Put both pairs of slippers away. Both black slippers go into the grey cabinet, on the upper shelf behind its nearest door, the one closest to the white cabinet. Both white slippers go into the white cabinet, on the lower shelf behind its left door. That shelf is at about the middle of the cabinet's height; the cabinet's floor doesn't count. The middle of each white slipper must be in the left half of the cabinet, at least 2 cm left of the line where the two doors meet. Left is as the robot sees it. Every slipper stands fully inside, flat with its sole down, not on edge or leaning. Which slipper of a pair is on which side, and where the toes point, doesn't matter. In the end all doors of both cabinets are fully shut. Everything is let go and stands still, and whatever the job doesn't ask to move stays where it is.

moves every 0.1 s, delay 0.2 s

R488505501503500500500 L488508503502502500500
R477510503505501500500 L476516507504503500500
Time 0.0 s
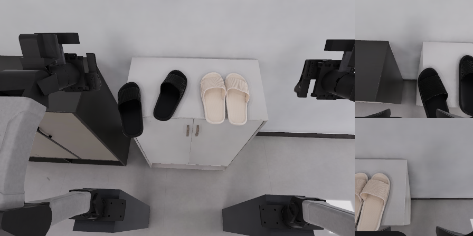C562 R596627343505568573600497495073 L429633344501566575600498501075

R472514503506501500500 L470522508505504501500
R470520501505501501500 L469529506503504501500
R474521501504503501500 L473530505503505501500
R473522500504502501500 L471530504503505501500
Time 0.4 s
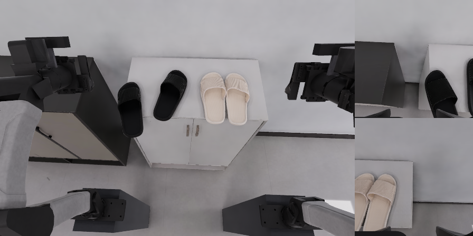C562 R588629343503564577600497498073 L421637346500563577600498502074

R481515500503502501500 L480521503503504501500
R481516500504502501500 L480521503503504501494
R479517499504502501500 L477523503503504501494
R473522497504501501500 L471531501502503500500
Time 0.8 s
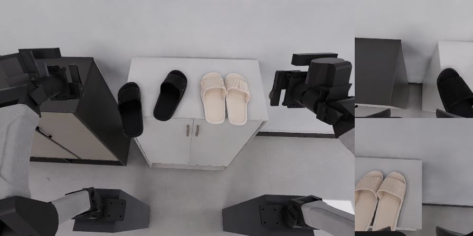C562 R579635343501562578600497500073 L411645347500562578600498502073

R479518497 L477527499
R480518498503502501490 L479529500501503500493
R479518498504502501490 L478532502501504500493
R473523496504501501500 L472540500500503499500
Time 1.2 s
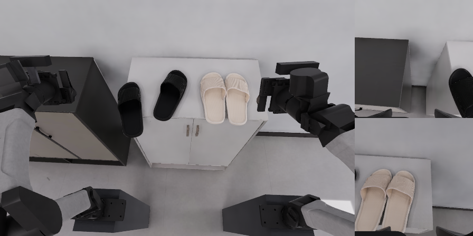C562 R570640342499560580600498503070 L402650347498559581600499503066

R480519496502501501506 L477535499
R481519497503501501493 L479534499499503499494
R479520498503501501493 L478533500501504500494
R474527496503501500500 L472538499501503500500
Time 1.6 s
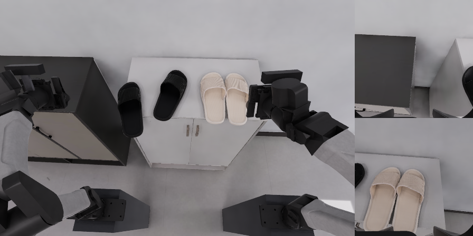C562 R562644340497557582600498505062 L394658346498558582600498504061

R479525496 L478535497
R481526497501501500495 L480535497499502499494
R480526497502501500495 L479534497501503499494
R475529495502500500500 L473539496501503499500
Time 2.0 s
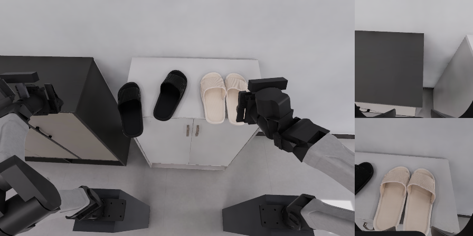C562 R554649339494554584600499508057 L385665346497557582600499504055

R479526494 L479536494
R481525495502501500494 L481536495500502499494
R480525496503501500494 L480534496502503499494
R475529494503501500500 L475539495502502499500
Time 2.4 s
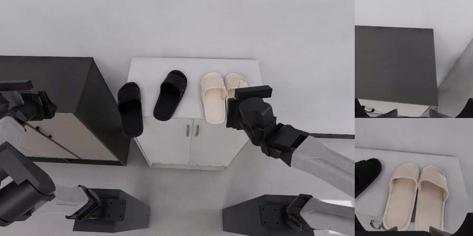C562 R546654337491553585599499511051 L376672345496555583600499505052

R481526494501501499505 L481536493
R482526495502501500494 L483536492500502499493
R482525495503501501494 L482535493502503499493
R477530494503501500500 L476540493502502499500
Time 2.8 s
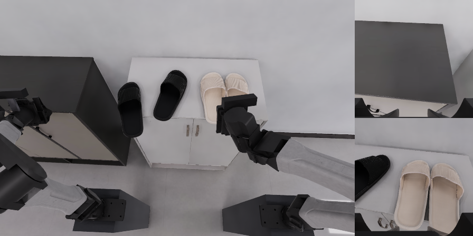C562 R537661335489550586599499513045 L367680344495553584600499506044

R482527493501500499505 L482535492
R483526494502501500494 L483533493501501499494
R483526495503501500494 L481531495503502500494
R478532494504500500500 L475536494504502499500
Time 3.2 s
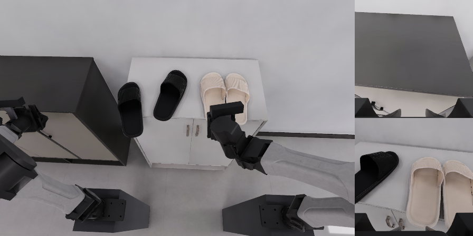C562 R530667334487548587599499515039 L360689343495552585600499507038

R484529493502500499505 L480531493
R486529495502500499493 L479528494
R486528498503501500493 L478525497504502501500
R482535499504500500500 L472531496504501501500
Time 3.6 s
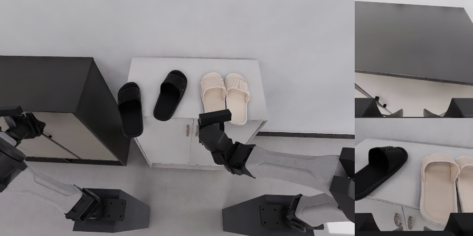C562 R523673332485545588598498517033 L354698340495551586600496508033

R487530497503500500505 L481528494
R488529499504500501500 L482531492502500499500
R489527503506501502500 L481531494503501499500
R487535504506500501500 L475536494504501500500
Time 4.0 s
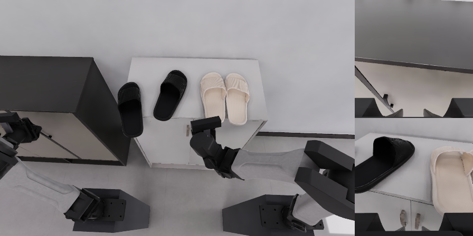C562 R517682332485544589598497519027 L345705339494549587600497509033

R492530501504500499500 L482531492
R493528501506500501500 L483532491503500499500
R492525504509501503500 L481532495504501500500
R491530504511501503500 L477534496505501501500
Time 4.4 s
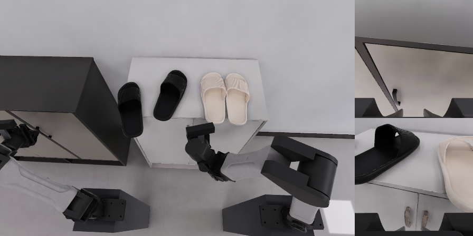C562 R513692333484540590598498519027 L337714337493546588599497510033

R496526502508501501500 L484530494504500500500
R497519502508501502500 L490528495503500499500
R496510503509502504500 L493525498503501499500
R496512502508502504500 L492525501503501499500
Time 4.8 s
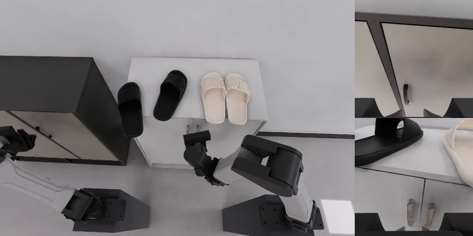C562 R511702334484533593598497519027 L330722336491543590599498511033

R499514500506502502500 L495525498503501498500
R500512500505501501500 L498524497502500497500
R501509500505501501500 L500521496502500497500
R501510500504501500500 L500519497502500497500
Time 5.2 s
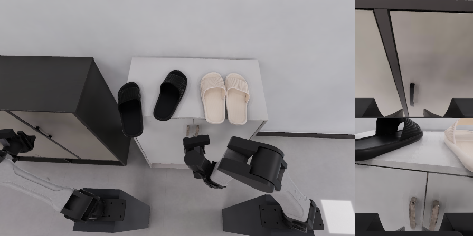C562 R510706334484527595598499517027 L326727338490540591599500511033

R502511499503501499500 L500519497502500496500
R502512498503501499500 L501520497501500496500
R502512498502501498500 L502521496501500495500
R503511497 L505519496501500495500
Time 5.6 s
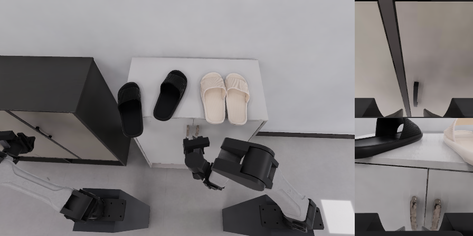C562 R509708335484522596599501517027 L323729338490538592599501511033

R504509497 L506517496500500495500
R504507497 L507515496500500495500
R505508497 L508514496500500495500
R505509497 L508514496500500495500
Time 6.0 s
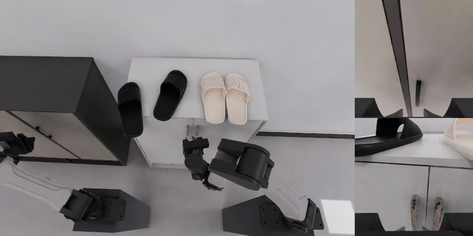C562 R508708335484521596599501516027 L322731338490537592599501511033

R505509497500501497500 L508514496500500495500
R504508497 L508513496500500495500
R503505498 L506509497499500496500
L503504498
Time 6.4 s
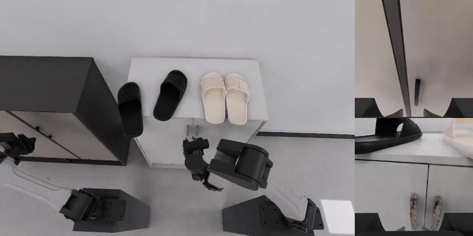C562 R509710335485521597599500516027 L323732338491537592599499510033

hold
hold
R496505512500499500500 L500508513
R492510524499498499500 L498515526
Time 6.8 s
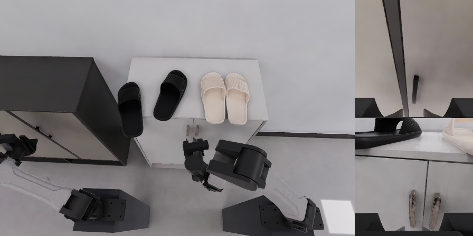C562 R510711334485521597599499515027 L324734337491537592599497511033

R489512527499497499500 L497518529
R494509525499498499500 L499520537499501500500
R497507518 L499519540499502501500
R497506511498498498500 L494515536
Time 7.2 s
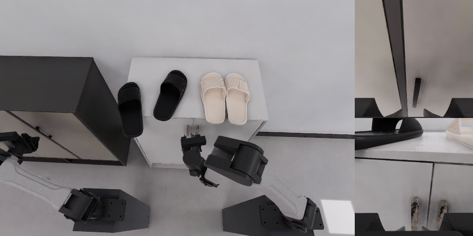C562 R507712341486520597599500514027 L324738342493537593599495510033

R497505506498498498473 L494508523500500502466
R499506503498498498473 L496504510499499502466
R501508501497498497486 L496502503499498501480
R499508500497497498490 L499501502499499500490
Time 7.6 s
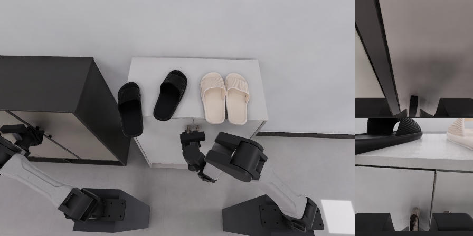C562 R507711345487518597599500513012 L324743352496537593600496506015

R499508500497497498490 L499501502499499500490
R500508500497497498490 L499501502499499500490
R498509491495494497490 L495497487501492502490
R496511483493492497490 L491493472502485505490
R496511480492491497490 L491492470502483505490
R494512470490489495490 L495491460501481501491
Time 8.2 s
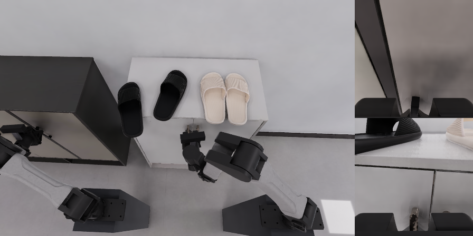C562 R507712345487519597599501513010 L323743352493536593600498508010

R493513461489487494490 L498491456501480500491
R492514454488486493490 L501490451501478500491
R493513461490488493490 L498490464501483500491
R491513460490487492490 L501489466501483500491
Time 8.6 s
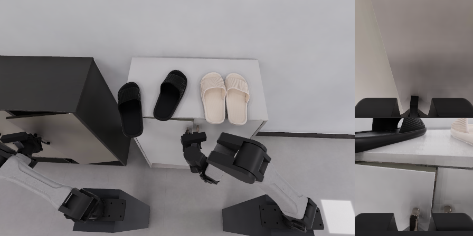C562 R506712340481523595598502519010 L324743341477535591597501524009

R488513458490485492491 L505489465501482500491
R485513451488483491491 L510489456501479500491
R487513457490484491491 L506489466501484500492
R485511462491485492491 L511493471501486498492
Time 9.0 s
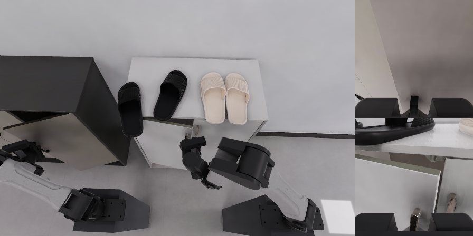C562 R504712333476528593597502525010 L327743330463535586592501539009

R484508466492485494490 L516496472500487496492
R481507465492485495491 L524500467500486494492
R482506468492485495491 L519500475500489495492
R484506473493486496516 L512500487500494495514
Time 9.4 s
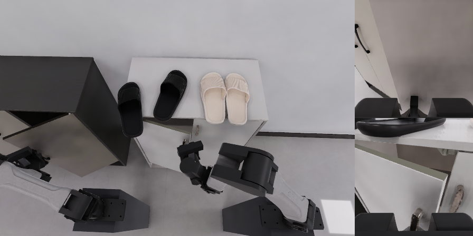C562 R502712327472532590595500530010 L332742321452536580586501551009

R486506478494488497516 L506499495501497496514
R487506481494488498515 L505500497501498496513
R491499487498493499500 L504499497
R494496492499496501500 L504498497
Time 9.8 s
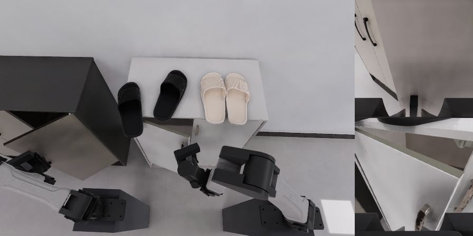C562 R500714321466538586593498538027 L335743317448537577583498556023

R495493495 L502498497
R496492498 L499496498
R498492500 L496495500
R501490490502495505500 L503488491499500501500
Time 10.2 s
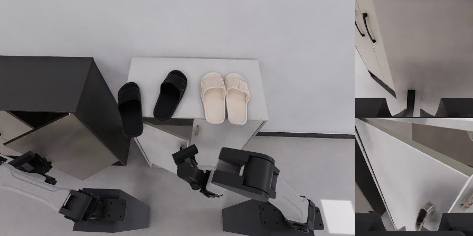C562 R498716319462541583590497543025 L337744316449538577582496557021

R503489478503489507500 L509480483
R511499479502484506491 L516472477495500496500
R515508487502480504491 L519469479493501491500
R512509497502483503500 L518474487493503490500
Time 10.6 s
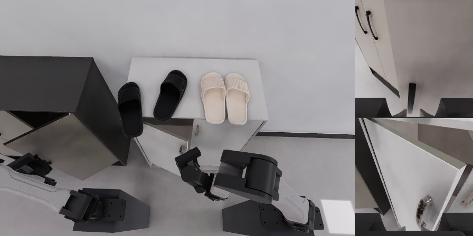C562 R500715313455541579587499550022 L340741312448541575580495559021

R515516509501484501495 L511473494492503488500
R516519515500484499489 L510476497490502484500
R518521519500483498500 L510473498488501481500
R515518514500486498506 L506479499489500485500
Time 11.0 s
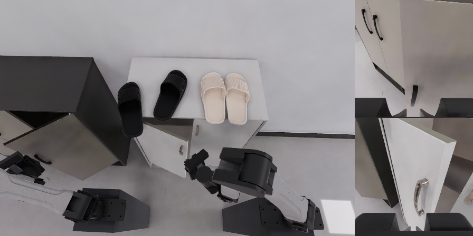C562 R505718311443541571578500562007 L342729307449546572580494560021

R510518514501484498496 L507480500488500485491
R506517516501482499500 L514482499487500483491
R505519522501481499500 L515475499485499481500
R506517521501485500500 L509474499488500486500
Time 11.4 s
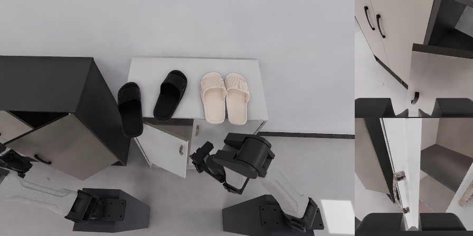C562 R511723318434544561568501573000 L341716306454559566577490562012

R499517512500484499500 L507471500487499487495
R494520503498483498500 L511472498486498486500
R490524500497483497500 L514468499484497484500
R496525499496487496500 L512471500487498488500
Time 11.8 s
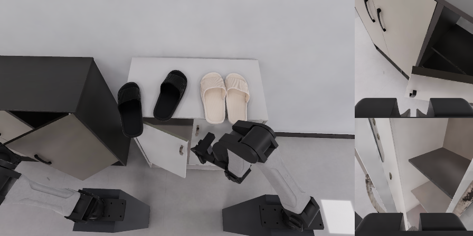C562 R512725326425541552557501582000 L341704306460571559575488565007

R501525497495491496500 L506471508487496489500
R501524494494492496500 L503475514486494488500
R497522494495493497500 L499474523485493487500
R500519496496496497500 L500487518488494489500
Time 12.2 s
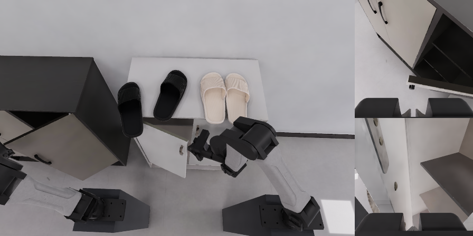C562 R507726327418539541545502589000 L341692308465580548572490569008

R503519493494498498500 L502505518486493487492
R504520488491500498500 L503520520484492485492
R503520485489500499500 L496523529483492485500
R504519488490501498500 L499517526488495489500
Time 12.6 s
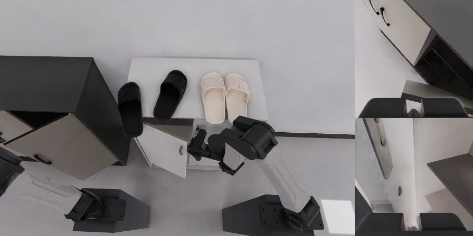C562 R505726326415539535539503592000 L338682316468587538568493573000

R500519481487501499500 L501523521489495491500
R496520474484501500500 L502531516489494491500
R494520472483501500500 L498537518489495492500
R487520466481501500500 L505541508489496491500
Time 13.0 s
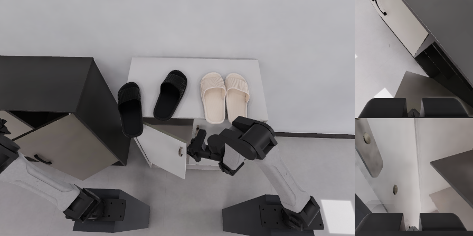C562 R504727324414539532539510592000 L337686326474593527564496576000

R482520463480502501500 L516539498490498490500
R486519471483503500500 L515527494493499492500
R483521474487503498500 L510520492496500495500
R481523478491504496500 L509519491497501497500
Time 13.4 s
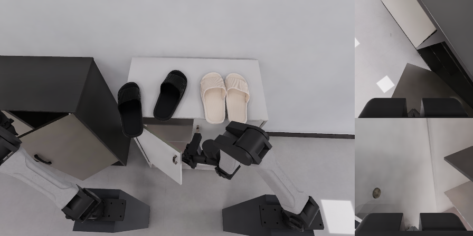C562 R498727316412540526536522591000 L337694328480596517561498579000

R479525481494505495500 L509519490498501497500
R474524482496504494500 L507513490499502499500
R471523486498504494500 L506507487
R471523492500505494500 L505502486500503501500
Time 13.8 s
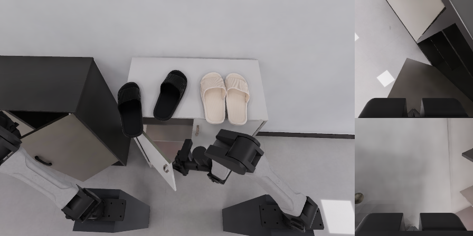C562 R487728306410540519532529590000 L341699325485598513561499579000

R469523497502505495500 L506498484500504501500
R469525499504504495500 L508497482500506501500
R469525501506503495500 L510497480500506501500
R469525504507503495500 L516497477500508501500
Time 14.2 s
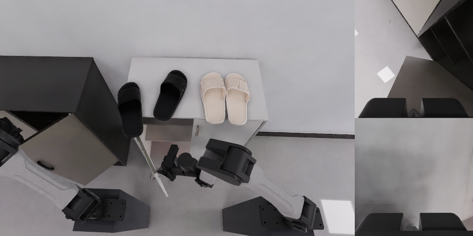C562 R473729301410539518530527592000 L345700319487599511561499579000

R469525507509503495500 L520497475500510501500
R469526509510503496500 L523497474500512502500
R469526513511504496500 L526497475501513502500
R469526516512505497500 L529497476501513502500
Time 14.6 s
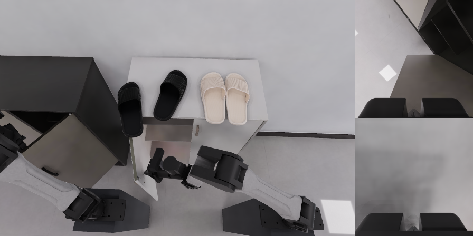C562 R459730300408536517526521594000 L352700310489599510565499576000

R471526519512505497500 L529498479501513501500
R473527524512506496500 L532499482501513501500
R474527528511507496500 L534500484501513501500
R476528530510507496500 L535500486501513501500
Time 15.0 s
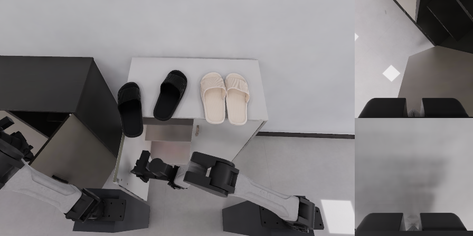C562 R444730301407530519524511596000 L363699301490599510572500569000

R478525534508509498500 L536501489500513500500
R481523539506510499500 L535501493500513499500
R482520543505510501500 L536501496500512499500
R491520539503510500500 L527501498500510499500
